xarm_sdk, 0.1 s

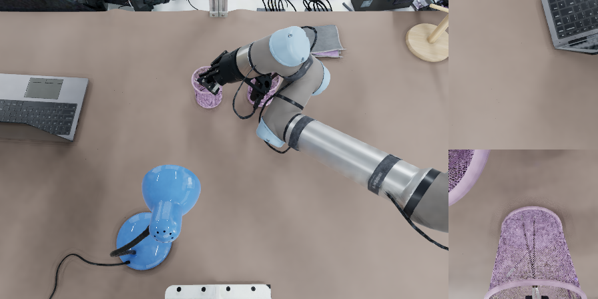R 657 35 97, 24 64 -73, -93 36 0, 12. L 415 809 227, 0 9 -100, -33 -94 -8, 87. Camera 188 -15 796, 34 -1 -94, -1 -100 1
right.set_servo_cartesian([657.2, 34.7, 96.9, 179.8, 43.3, -111.0])
right.set_gripper_position(118)
left.set_servo_cartesian([415.1, 809.5, 226.8, -175.2, 1.5, -19.2])
left.set_gripper_position(843)

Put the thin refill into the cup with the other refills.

right.set_servo_cartesian([659.1, 29.9, 116.9, 179.8, 42.9, -111.2])
right.set_gripper_position(114)
left.set_gripper_position(850)
